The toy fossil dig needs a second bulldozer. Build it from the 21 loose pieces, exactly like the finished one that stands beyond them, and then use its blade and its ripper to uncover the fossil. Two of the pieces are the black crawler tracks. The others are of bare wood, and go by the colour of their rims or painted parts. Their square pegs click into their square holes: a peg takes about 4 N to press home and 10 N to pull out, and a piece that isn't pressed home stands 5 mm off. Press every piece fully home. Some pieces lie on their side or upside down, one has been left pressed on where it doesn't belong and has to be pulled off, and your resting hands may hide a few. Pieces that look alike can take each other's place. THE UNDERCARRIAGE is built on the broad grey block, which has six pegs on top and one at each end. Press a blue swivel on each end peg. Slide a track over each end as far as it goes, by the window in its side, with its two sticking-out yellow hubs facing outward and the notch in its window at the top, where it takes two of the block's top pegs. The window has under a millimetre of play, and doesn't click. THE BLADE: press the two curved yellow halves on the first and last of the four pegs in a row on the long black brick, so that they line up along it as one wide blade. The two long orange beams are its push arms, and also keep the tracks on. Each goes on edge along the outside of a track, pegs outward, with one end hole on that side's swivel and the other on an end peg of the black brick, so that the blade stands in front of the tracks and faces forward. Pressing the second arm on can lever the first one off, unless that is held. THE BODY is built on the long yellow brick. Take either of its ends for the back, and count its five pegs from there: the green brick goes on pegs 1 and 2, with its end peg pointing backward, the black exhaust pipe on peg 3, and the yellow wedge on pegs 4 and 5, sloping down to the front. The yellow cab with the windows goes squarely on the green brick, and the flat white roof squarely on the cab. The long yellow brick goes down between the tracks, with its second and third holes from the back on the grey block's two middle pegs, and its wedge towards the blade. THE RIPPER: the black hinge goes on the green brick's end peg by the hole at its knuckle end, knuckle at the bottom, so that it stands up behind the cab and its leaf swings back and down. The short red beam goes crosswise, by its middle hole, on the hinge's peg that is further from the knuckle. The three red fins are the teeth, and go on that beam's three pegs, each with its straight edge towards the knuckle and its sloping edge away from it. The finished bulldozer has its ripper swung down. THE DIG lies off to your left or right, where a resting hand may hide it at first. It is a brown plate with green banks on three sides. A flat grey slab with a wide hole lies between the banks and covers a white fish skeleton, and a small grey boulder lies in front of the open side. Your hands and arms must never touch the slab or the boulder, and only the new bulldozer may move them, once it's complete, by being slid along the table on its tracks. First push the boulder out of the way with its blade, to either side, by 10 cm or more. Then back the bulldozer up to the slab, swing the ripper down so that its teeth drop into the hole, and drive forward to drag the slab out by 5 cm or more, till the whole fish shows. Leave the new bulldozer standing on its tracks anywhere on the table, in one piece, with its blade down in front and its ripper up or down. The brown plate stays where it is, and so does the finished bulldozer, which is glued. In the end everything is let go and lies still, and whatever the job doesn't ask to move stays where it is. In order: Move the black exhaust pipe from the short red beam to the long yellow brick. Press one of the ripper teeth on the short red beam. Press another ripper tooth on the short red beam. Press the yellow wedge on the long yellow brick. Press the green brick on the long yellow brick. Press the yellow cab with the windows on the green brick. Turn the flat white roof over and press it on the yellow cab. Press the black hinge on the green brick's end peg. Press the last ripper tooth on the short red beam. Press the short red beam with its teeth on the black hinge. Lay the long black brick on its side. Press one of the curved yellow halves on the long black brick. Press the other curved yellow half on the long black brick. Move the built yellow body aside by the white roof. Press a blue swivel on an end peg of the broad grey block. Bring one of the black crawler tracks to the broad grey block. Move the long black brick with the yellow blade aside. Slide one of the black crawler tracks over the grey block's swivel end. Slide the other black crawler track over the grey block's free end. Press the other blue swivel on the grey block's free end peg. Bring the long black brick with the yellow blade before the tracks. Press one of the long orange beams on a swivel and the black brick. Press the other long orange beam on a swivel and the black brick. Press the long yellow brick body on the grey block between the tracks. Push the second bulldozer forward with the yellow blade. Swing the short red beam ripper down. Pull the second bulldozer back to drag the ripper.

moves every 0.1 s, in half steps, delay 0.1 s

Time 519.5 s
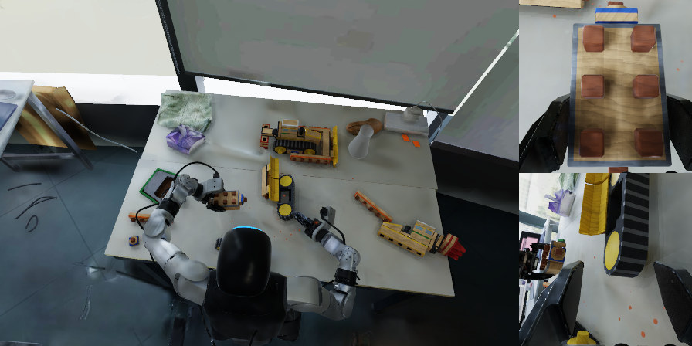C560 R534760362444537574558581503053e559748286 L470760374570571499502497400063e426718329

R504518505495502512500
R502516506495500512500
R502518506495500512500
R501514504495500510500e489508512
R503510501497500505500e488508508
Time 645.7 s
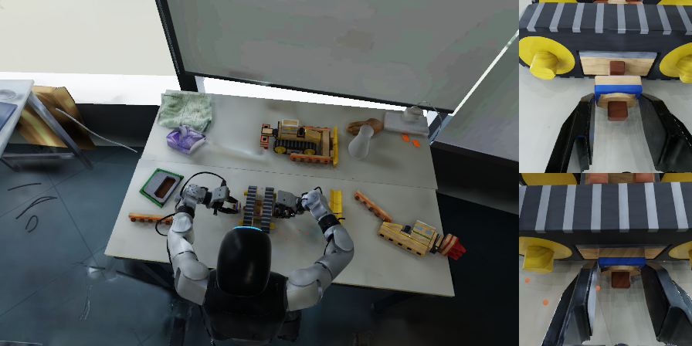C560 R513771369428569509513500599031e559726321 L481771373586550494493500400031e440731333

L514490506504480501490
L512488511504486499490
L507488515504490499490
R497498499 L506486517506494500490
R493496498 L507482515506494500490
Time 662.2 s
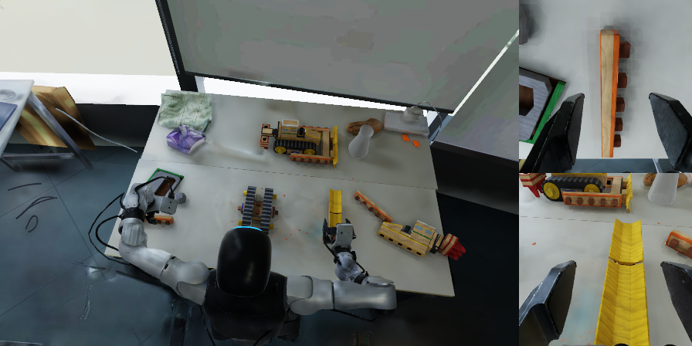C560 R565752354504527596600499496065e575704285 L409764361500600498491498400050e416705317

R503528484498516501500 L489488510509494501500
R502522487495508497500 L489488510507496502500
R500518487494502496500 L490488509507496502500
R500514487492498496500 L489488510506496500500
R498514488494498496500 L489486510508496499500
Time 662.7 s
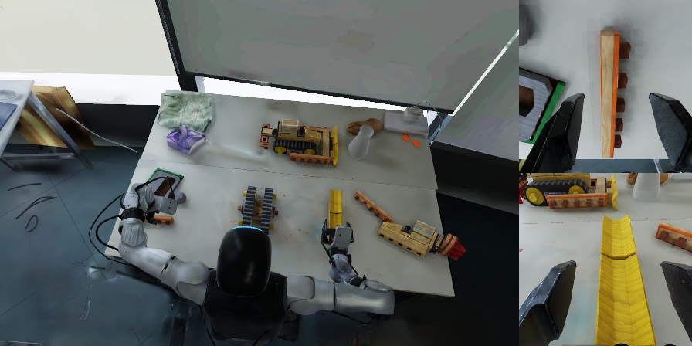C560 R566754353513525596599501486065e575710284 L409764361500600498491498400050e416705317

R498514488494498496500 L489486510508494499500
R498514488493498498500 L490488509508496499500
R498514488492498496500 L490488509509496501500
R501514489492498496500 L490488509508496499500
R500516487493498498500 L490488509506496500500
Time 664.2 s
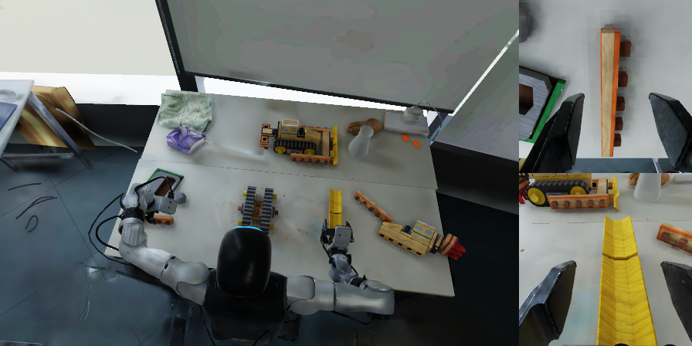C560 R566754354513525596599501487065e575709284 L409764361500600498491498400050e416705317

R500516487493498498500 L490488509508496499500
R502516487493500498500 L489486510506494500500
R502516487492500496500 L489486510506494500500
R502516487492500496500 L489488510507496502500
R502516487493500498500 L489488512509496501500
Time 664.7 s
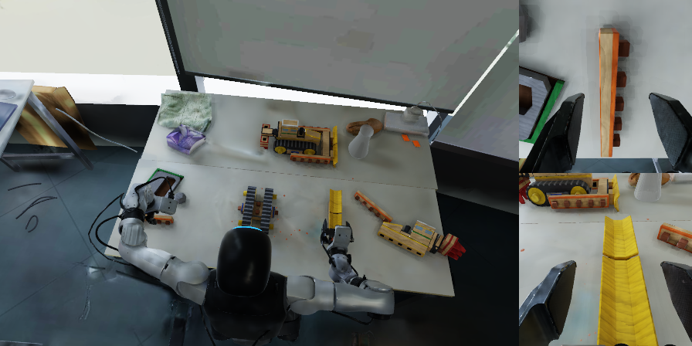C560 R566754354513525596599501487065e575710284 L409764360500600498491498400050e416705317

R500516487493500498500 L491488511508496499500
R500516487493498498500 L491488511508496499500
R502544480491500497500 L489494510508494499500
R507572475488500495500 L484502509509494501500
R508582472487498492500 L482504510509494501500
R505574477489496491500 L487508511508494499500
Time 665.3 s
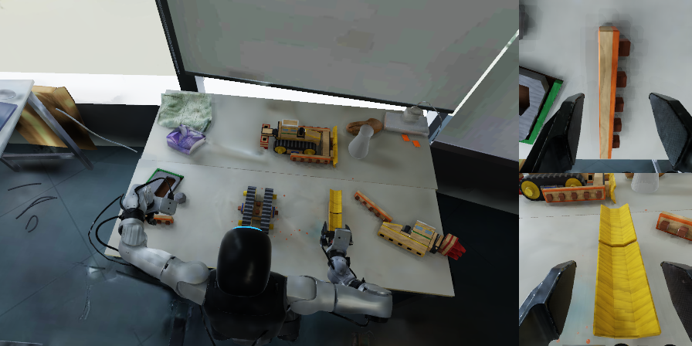C560 R567759352514526595599502485065e575715282 L408765360499600499492498400050e416705317

R503564484489496493500 L487510511508496499500
R500560487492496494500 L489510512506496500500
R500542485492496494500 L491500511508496499500
R500536487492496494500 L491502511508494499500
R499530492492496494500 L489506510508494499500
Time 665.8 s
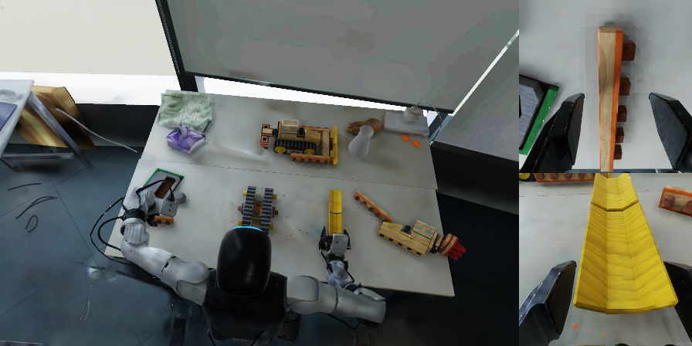C560 R567769352515527595599500485065e574723281 L408769360499600499492498400050e416707318

R500530494492496494500 L491510511506496500500
R499528490490496495500 L489502512508494499500
R499524492492496496500 L489500512509494501500
R500524494492498496500 L489502512509494501500
R503524495492498496500 L489504512506496500500
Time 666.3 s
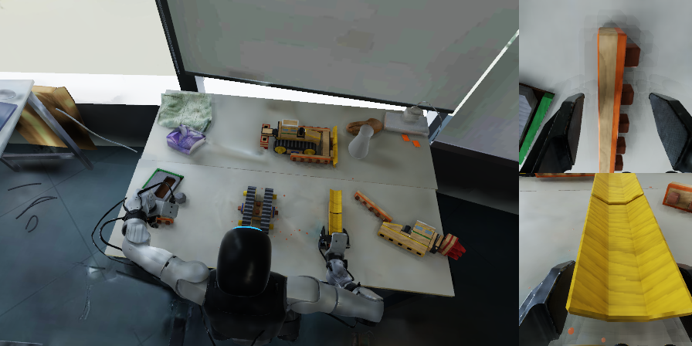C560 R567771354514527595599499486065e573726282 L408773360499600499492499400050e417709319

R501522491491498497500 L491502511506496500500
R501520489491498497500 L487498511508496499500
R500518487493498498500 L487492511509494501500
R500516487493498498500 L489490510508494499500
R501516485493500498460 L489488512506494500460
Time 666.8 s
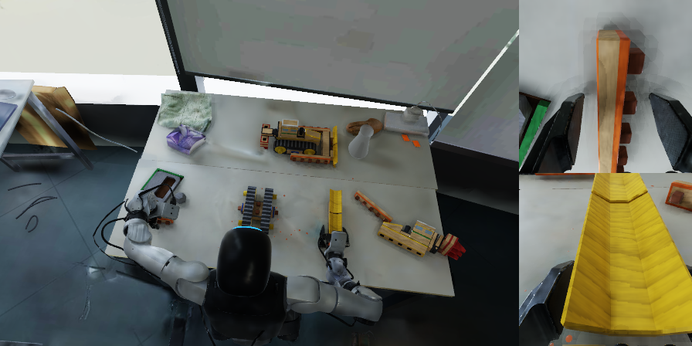C560 R567772355513528595599499486065e573727282 L408775360499600499492499400050e417710319

R501514485493500498460 L489488512506496500460
R500514485493498498460 L487488511509494501464
R500514485493498498467 L489486510509496501475
R500514485492498496469 L490488509508496499475
R501514485492498496469 L489488510506496500475
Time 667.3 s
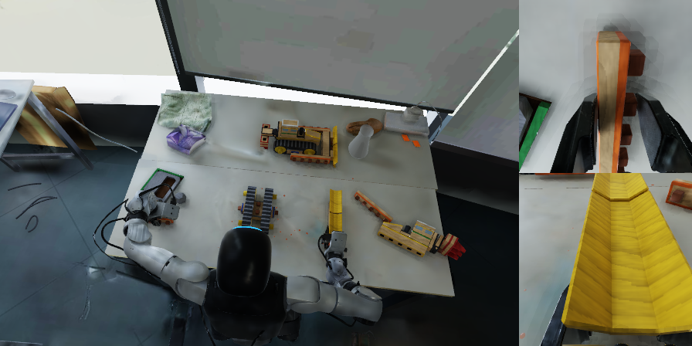C560 R567772355513528595599499486031e573727282 L408776360500600499492499400027e417710319

R500514485492498496469 L487486513507494502490
R500514485493498498490 L487486513507494502490
R500514485493498498490 L489488512509494501490
R500514485493498498490 L489488512508496499490
R501514485493500498490 L489486512508496499490
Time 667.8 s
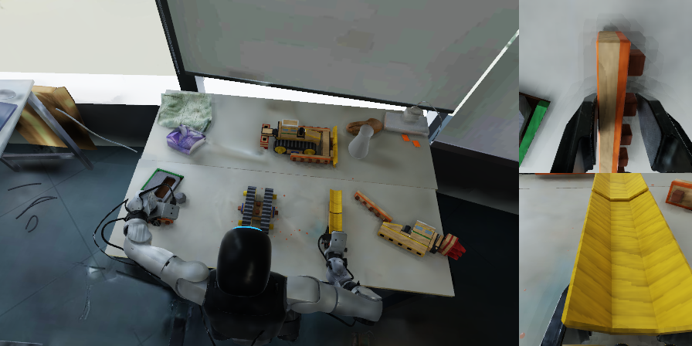C560 R567772355513528595599499486031e573727282 L408776360499600499492499400027e417710319

R501514485493500498490 L487486511506496500490
R500514487495498497490 L489486512506496500490
R498514488495498497490 L489486512509494501490
R500514487495500497490 L489486512509494501490
R500514487493500498490 L491486511508496499490
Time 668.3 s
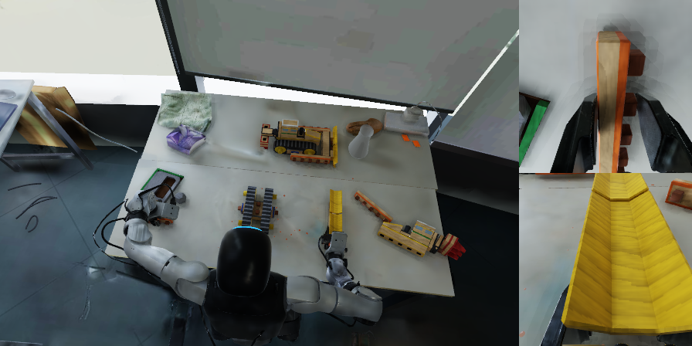C560 R567772355513528595599499486031e573727282 L408776360500600498492498400027e417710319

R500514487493500498490 L489486512508496499490
R500514487493498498490 L487486513508496499490
R500514487493498498490 L489488512509496501490
R498514488493498498490 L487488513507494502490
R500514487495500497490 L489488512507494502490
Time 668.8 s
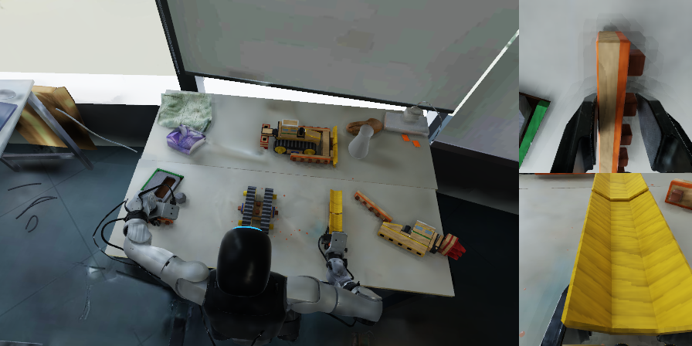C560 R567772355513528595599499486031e573727282 L408776360500600499492499400027e417710319

R500514487495500497490 L487486513506494500490
R498514488493498498490 L487486513508496499490
R500514487492498496490 L487486513509496501490
R500514487492498496490 L489486512508496499490
R498514488493498498490 L489488510506494500490
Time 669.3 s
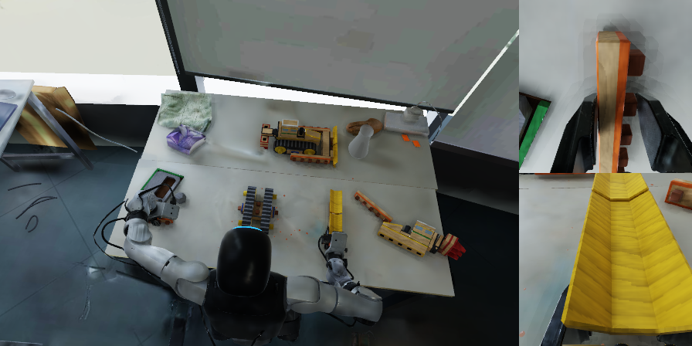C560 R567772355514528595599499486031e573727282 L408776360500600499492499400027e417710320

R498514488493498498490 L487486511507494502490
R498514488493498498490 L489488512509494501490
R501514489495498497490 L489488512508496499490
R501514489495500497490 L489486512508496499490
R501512489495500497490 L487486511507494502490
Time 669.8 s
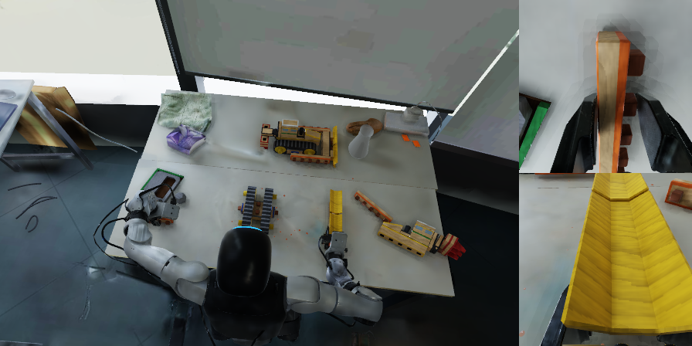C560 R568772355513528595599499486031e573726282 L408776361499600499492499400027e417710320

R499514490493500498490 L489486510506494500490
R499512490493500498490 L489486510508494499490
R499512490495498497490 L489486512508496499490
R499514490495498497490 L489486512509496501490
R499514490495498497490 L489486512509496501490
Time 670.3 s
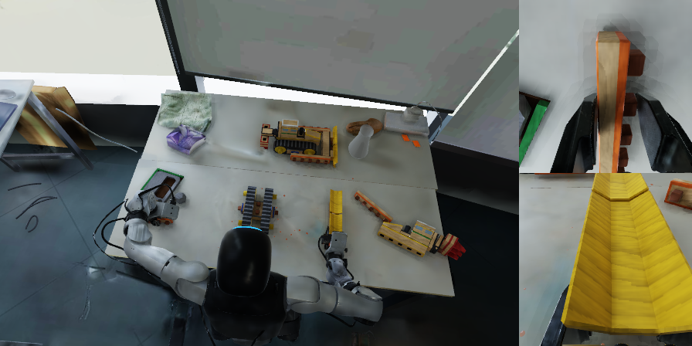C560 R568772355514528595599499486031e573726282 L408776360499600498492498400027e417710320

R501514489495500497490 L489486512509496501490
R501512489493500498490 L487486513507494502490
R499512490495498497490 L487486511506494500490
R499488490495498497490 L487486511507496502490
R499464492 L487486513509496501490
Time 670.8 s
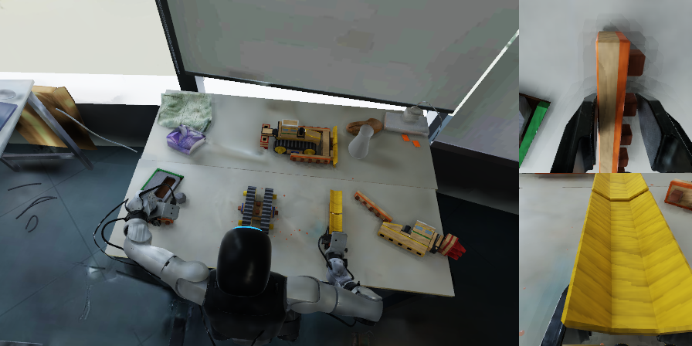C560 R568772354514528595599498486031e573726282 L408776360499600498492498400027e417710319

R494456496503490489490 L489488512508496499490
R490456503517482480490 L489486512508496499490
R484464503522476472490 L487486513509496501490
R486466502525472467490 L489486512509494501490
R480466504525472467490 L489486512507494502490
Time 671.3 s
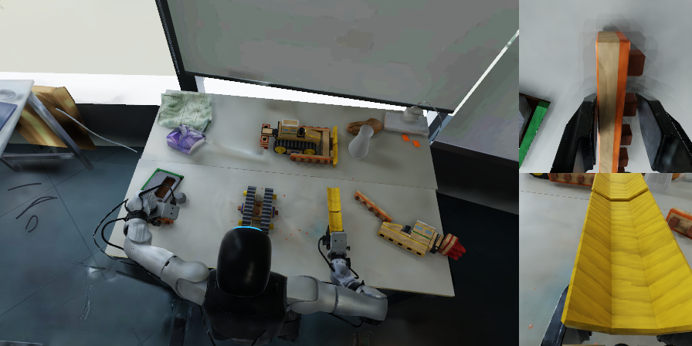C560 R566765354507522597599486496031e574721282 L408776360500600499492499400027e417710320

R478468503525472467490 L487486511506496500490
R472466505525472467490 L487486513506496500490
R470466505525472467490 L487486513509496501490
R468466504524472465490 L489488512509494501490
R465468503524472465490 L489486512509496501490
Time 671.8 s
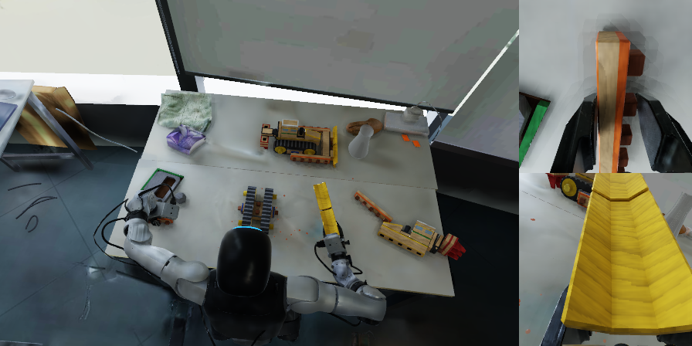C560 R561758355490506599592462511031e574722282 L408776360500600498492498400027e417710320

R461468504523472467490 L489486512509496501490
R461468504523474467490 L489486512506496500490
R459470505523474467490 L489486512506496500490
R459472505522474465490 L485486513509494501490
R459474505522474465490 L489462510509494501490
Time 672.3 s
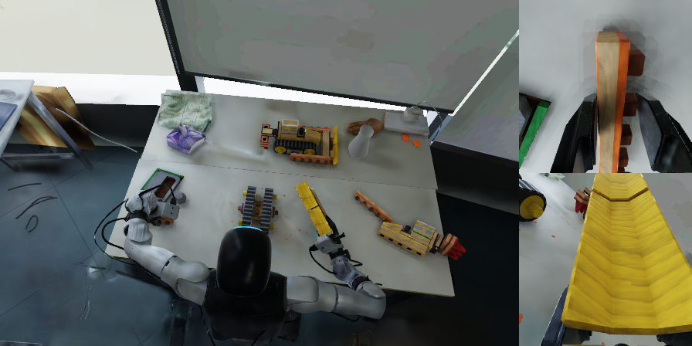C560 R552752356470494595576439521031e574722284 L408776360499600498492498400027e417710319

R459474505523474467490 L489436510509494501490
R459474505525474467490 L495430512511512501490
R460474507525476467490 L504442513515528500490
R459476505522476465490 L521450514517540501490
R460476507523476467490 L535450518519544500490
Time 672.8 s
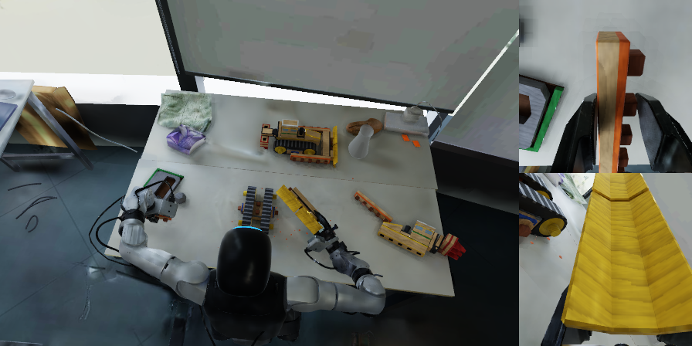C560 R542747357449489585554419522031e574722287 L409767360499600501483501402027e416705317

R458474505523474467490 L555452522519544500490
R458476505523474467490 L567454525518544498490
R461480504522476470490 L573456525518540498490
R466482505521478472490 L575458524518538498490
R476486504516484478490 L557464521516528499490
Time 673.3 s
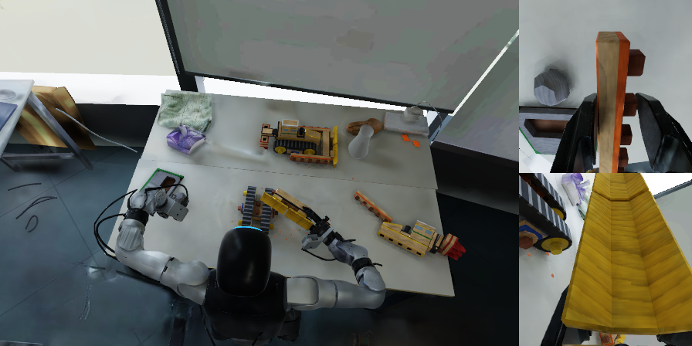C560 R533743358431491572529406516031e574721291 L423760362502600509450508414027e415702314

R480488502515484481490 L558466523516526499490
R478486503517484480490 L565466525516526499490
R478484505517484480490 L569466526516528497490
R482486504515484481490 L571466525516526497490
R482486504517482480490 L574466527516528497490
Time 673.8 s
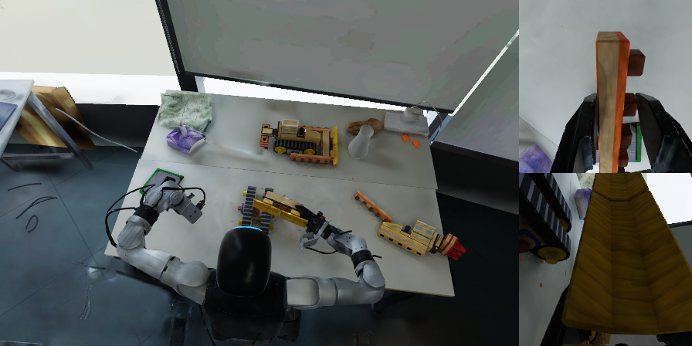C560 R528741359421496561511401508031e574720294 L437756364504599513432513428027e417701317

R485486505515484481490 L576466526516526497490
R487490504517484480490 L576466526516528497490
R487490504517484480490 L578466525516528497490
R489490506517484480490 L576468526516526497490
R491490505517484480490 L576468526516526497490
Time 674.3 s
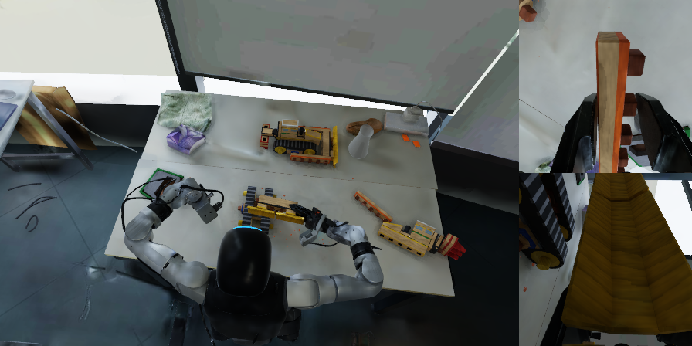C560 R524739359413504549494400498031e574719298 L454753366508598517417516446027e421701323

R493490504517484480490 L578466527516528497490
R495490504515484482490 L573466525515526495490
R497490503517484480490 L573466525515528495490e531504530
R497492503519482479490 L569466526517530494490
R499492503515484482490 L563466526517526494490
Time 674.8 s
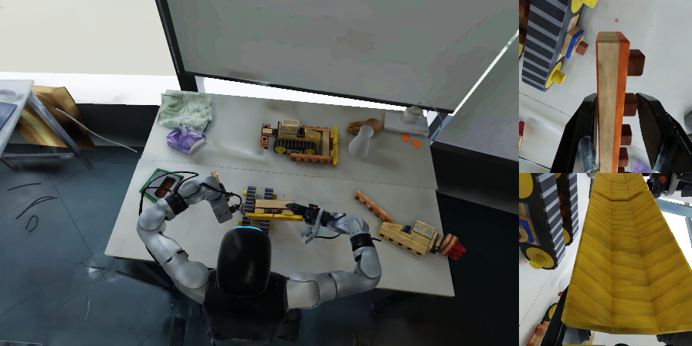C560 R522739359408514538479403485031e573718302 L471751368512597520407518468027e428702331

R501492504510492491490 L552468523515524495490
R503492503 L547468523513522496490
R501490504 L544470519513520494490
R501488504 L536470520513516494490
R499488504 L523472518510510493490
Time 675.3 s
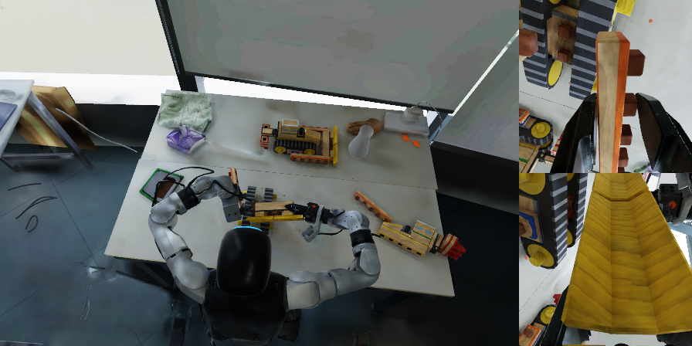C560 R521740359408519533473406480031e572717304 L481749369516596522403519488027e434703336

R499488504 L520472517510510493490
R502488506 L520474517510510493490
R502486506 L524472515511512494490
R502488506 L524472515511514494490
R502488506 L521472514511514494490
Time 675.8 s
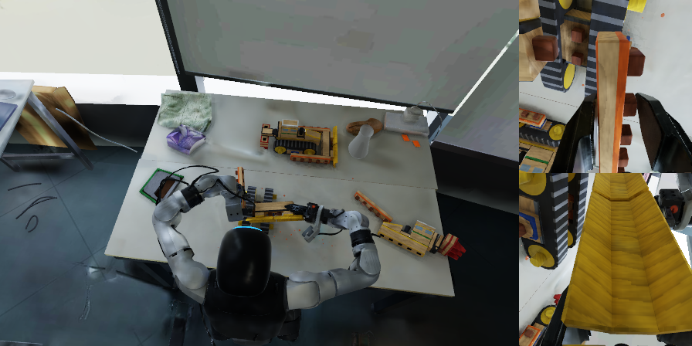C560 R521740359408520533473406480031e572717304 L485748370518596523402519498027e437703337

R502488506 L521472514510512493490
R502486506 L517472513508508493490
R502486506 L513474515508502493490
R502488506 L509476514506500494490
R502488506 L507476515506498492490
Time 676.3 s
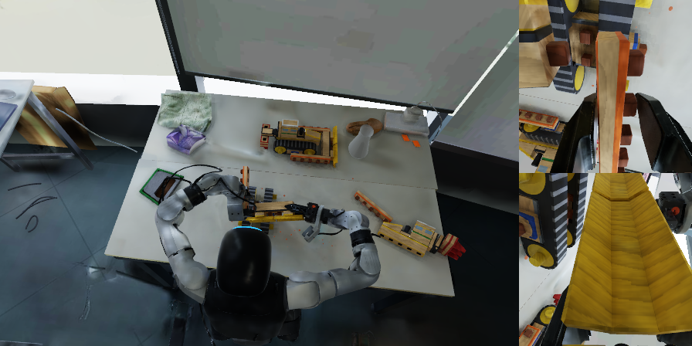C560 R521740359408519533473406480031e572717304 L487748370520595523402519506027e438702338

R501488504 L506476513506498492490
R499490504 L506476513506498492490
R499488504 L506476513506498494490
R499490504 L506476513506498494490
R499490504 L506476513506498494490
R499490504 L506476513506498494490
R499490504 L506476513506500494490
R499490504 L505482509504498494490
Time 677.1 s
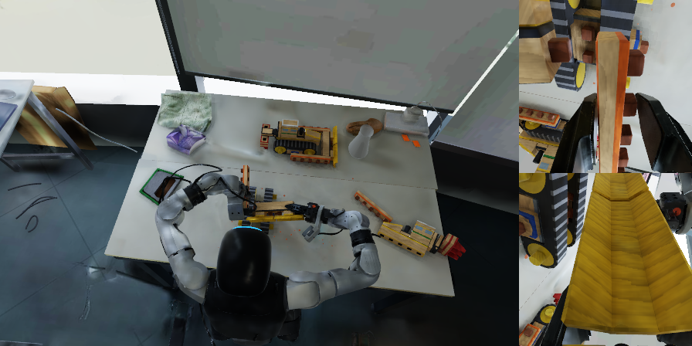C560 R522739359408519533473406480031e572717304 L488747371521595524402520506027e439702338

R499490504 L502488506
R499490503 L502490506
R501494502 L501492504
L501492504
L501492504
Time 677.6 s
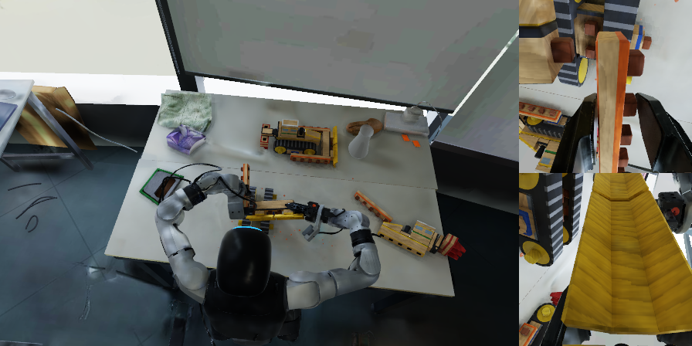C560 R521738359408518534474406479031e572717304 L488746371521594525402521505027e439702338

L499492504
L501492504
L501492504
L501492504
L501492504
L501492504
L501494502
L501496502
L501496502
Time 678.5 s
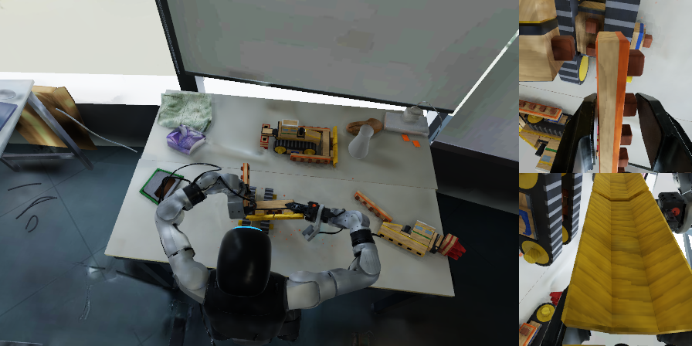C560 R522738359408518534474406479031e572717304 L488745372522594526402521505027e439702338

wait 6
L504506499497502497490
L508512498497502497490
L511516494494502496490
L510518493495502497490
L509518495494502496490
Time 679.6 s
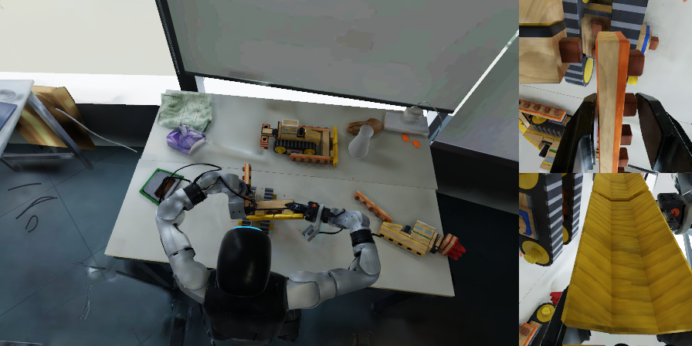C560 R522738359408518534474406479031e572717304 L490746371525594524403524506027e439702338

L507514496
L505510496
L507506496
L505506496
L503504497
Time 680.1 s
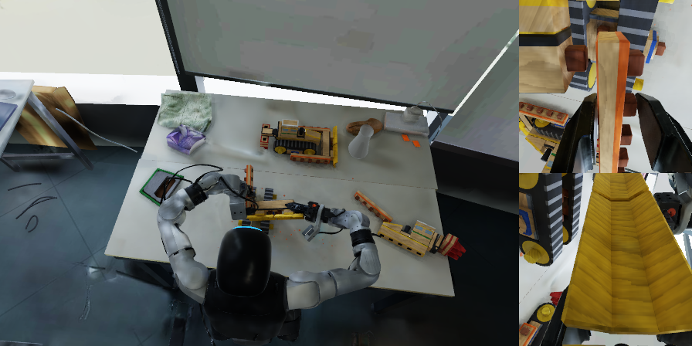C560 R522738359408518534474406479031e572717304 L491747371527594523404526507027e439703338

L499504498
L499504498
L499504498
L499504498
L499504498
L499504498
L499504498
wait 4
L501508496497494490490
L499516492495488478490
L502510493494486475490
L508496499498488473490
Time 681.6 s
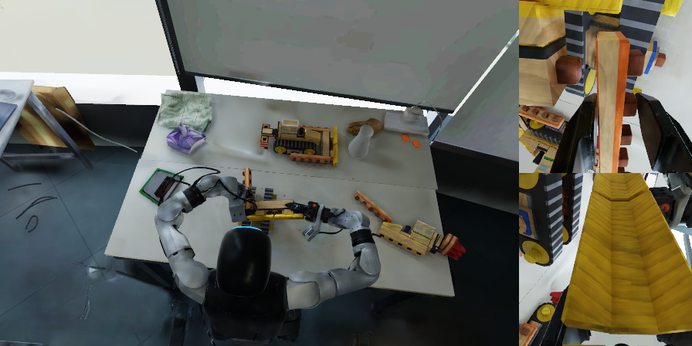C560 R522738359408518534474406479031e572717304 L490750370531593521405532501027e437705338

L513490500499494484490
L511490501499496492490
R497500499 L514490498
L514490498
L511486501
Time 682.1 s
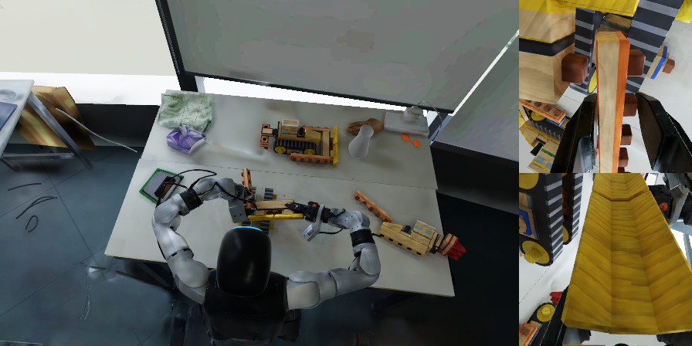C560 R522738359408518534474406479031e572717304 L492750370537590522408539496027e435707337

L508482504
L504480505
L502480508
R497500499 L504482505501502510490
R497500497 L505482503503504522490
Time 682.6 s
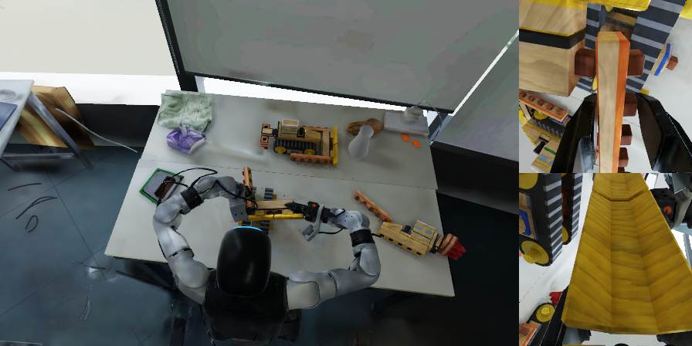C560 R521738359408518534474406478031e572717304 L492749370536591522407538497027e436706337

R496502495 L511486501506514525490
R496504495 L515488500507522521490
R497504497 L516492497505518509490
R497502497 L515494495501508497490
R497502497 L513494496500502494490
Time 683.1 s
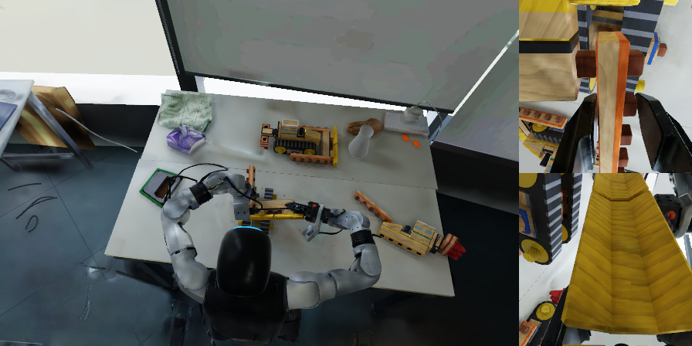C560 R522738359408518535474406478031e573717304 L493747371522595522403521506027e442703339

R495502497 L514494498500500494490
R495502497 L512494498500502494490
R495502497 L512492498500502494490
R495500497 L508494498
R497500497 L506494498
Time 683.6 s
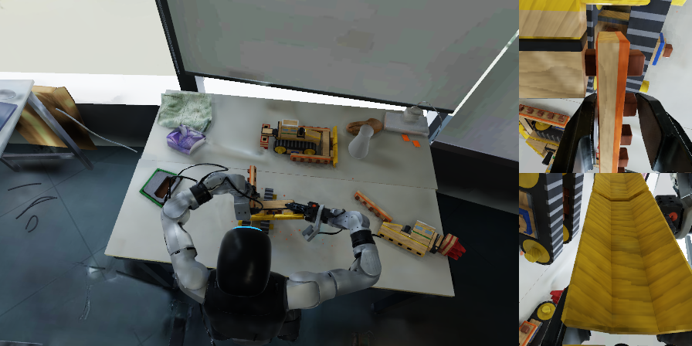C560 R522738359408518535473406478031e573717304 L494747371524594522403524506027e442703339

R497500497 L506494498
R497500497 L506494498
R497500497 L506494498
R497500497 L504494499
R497500497 L504494499
R497500497 L504494499
L504494499
L504494499
L504494499
L504498501498504494490
R500500500 L503500501496506489490
L503500501497506490490
L503498503500502494490
R501496502 L505494503
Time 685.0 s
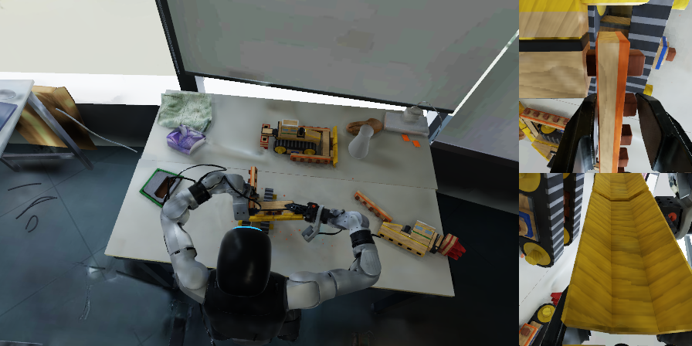C560 R521739359408518534474406479031e572717304 L494748370528594519404527509027e442704339

R501498502 L509494501
R495500497499498503490 L522488497499502492490
R490500495 L536480495500504487490
R484500490497494503490 L545474490499508484490
R481502485497492503490 L553468487500510481490
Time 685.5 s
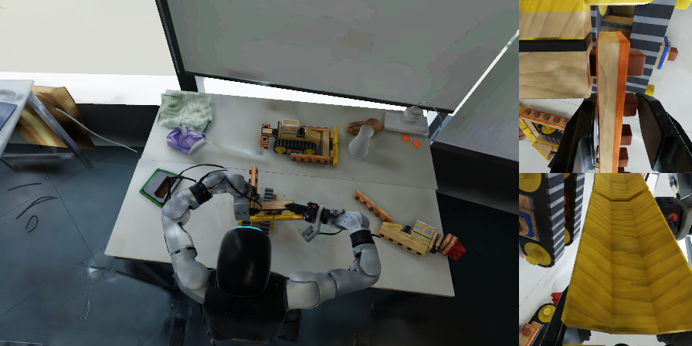C560 R521739359408518534474406479031e572717304 L494748370528594519404526509027e442704340

R477502482496490506490 L562462482500512473490
R474502479496488506490 L569458478497514465490
R474502479496488506490 L567458479498510467490
R477504480495488504490 L558464479496508476490
R477504482495490504490 L558464479496508476490
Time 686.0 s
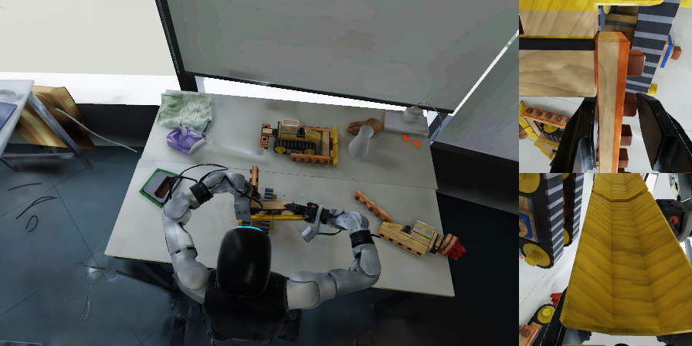C560 R521739359408518534474406479031e572717304 L495747370528594519404527509027e443704340

R479504481495490504490 L561464480498512473490
R486500490497494503490 L544474488500508479490
R492500494499496503490 L530482495499506484490
R494498496 L526484496500504485490
R497498499500498500490 L516488499501502489490
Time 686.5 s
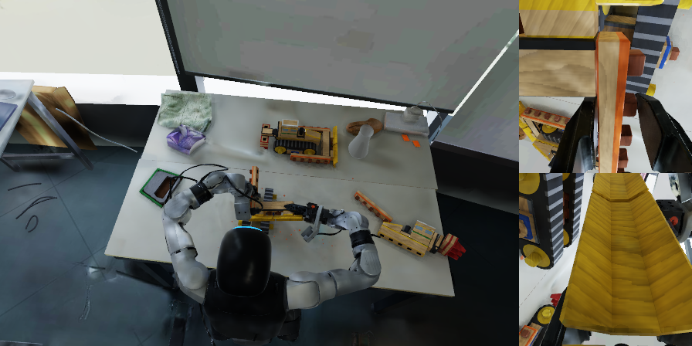C560 R521739358408518534474406479031e572717304 L495747370528594519404527509027e443704340

R501496502500500500490 L509492501502500493490
R501496504 L503496503501500497490
R504496505502502499490 L499498504502500499490
R506496506 L496500506503498501490
R506494506502504499490 L495500504
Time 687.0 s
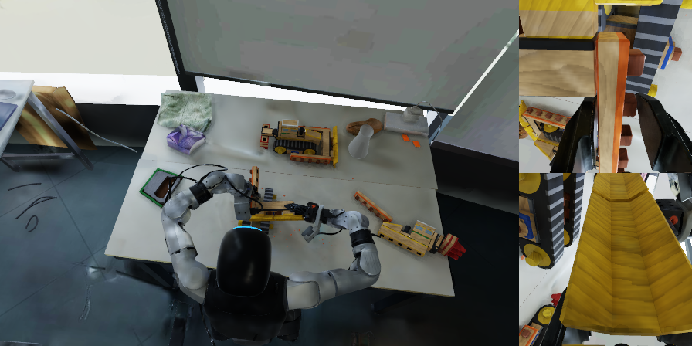C560 R521739359407518533474406479031e572717304 L495747370529594519404528509027e442704340

R506494506 L489502506501498504490
R509492508504506499490 L484504509502496506490
R509492510504506499490 L482506508501496508490
R509492510504506499490 L482504508502496508490
R509492510504506499490 L482504508502496508490
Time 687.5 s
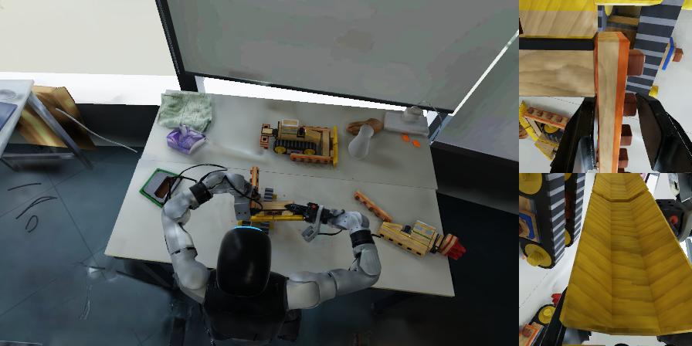C560 R521739358408519533473406479031e572717304 L496748370530594519405528509027e442704340

R509492510504506499490 L483504507502496506490
R509492510504506501490 L483504507502496506490
R509492510504506501490 L483504507502496506490
R509492510 L483504507502496506490
R509492510 L483504507502496506490
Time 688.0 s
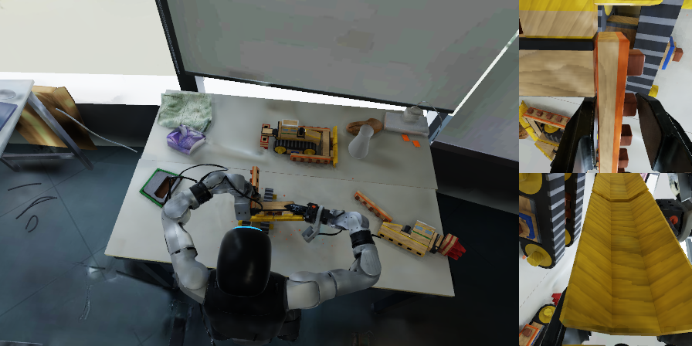C560 R521739358408518534474406479031e572717304 L495748370529594519404528509027e442704340

R509492510 L483504507500496506490
R509492510 L483504507500496506490
R509492510 L485504507500496506490
R509492510 L485504505500496506490
R509492510 L485504505500496506490
